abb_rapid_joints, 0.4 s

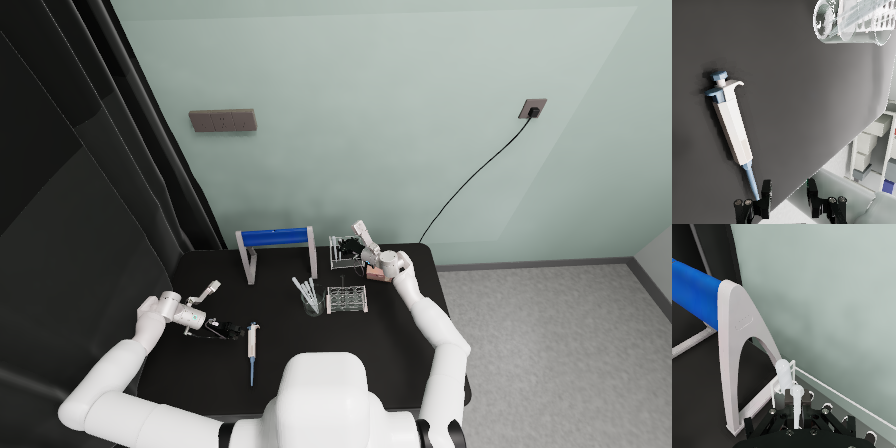R joints 64 27 -61 -57 54 18 20, 703 -57 214, 68 65 -34, 69 -72 0, 7. L joints -110 73 132 -81 -98 68 -45, 358 325 142, -5 -70 -71, -2 -71 71, 35. Camera -87 -31 1228, 66 0 -75, -2 -100 -1
T_ROB_R: MoveAbsJ [63.6,26.6,-60.9,-57.2,53.7,18.0,19.9], vmax, fine, tool0;
T_ROB_R: g_MoveTo 6.7;
T_ROB_L: MoveAbsJ [-110.1,73.3,131.6,-81.1,-98.3,68.1,-44.9], vmax, fine, tool0;
T_ROB_L: g_MoveTo 34.8;

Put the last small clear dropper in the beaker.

T_ROB_R: MoveAbsJ [59.9,35.2,-56.4,-83.6,60.4,31.2,5.9], vmax, fine, tool0;
T_ROB_R: g_MoveTo 5.4;
T_ROB_L: g_MoveTo 35.9;
